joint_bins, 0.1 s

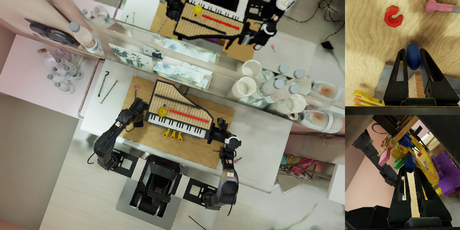R joints 13 113 -70 -52 80 51, 367 -71 241, -6 100 0, 71 4 -70, 8. L joints -16 111 -101 71 -5 -131, 322 223 100, 7 -15 -99, 91 42 1, 16. Camera 329 46 1296, 6 2 -100, 36 -93 0

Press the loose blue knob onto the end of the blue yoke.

128 128 128 128 128 128 19 128 129 117 137 126 132 0
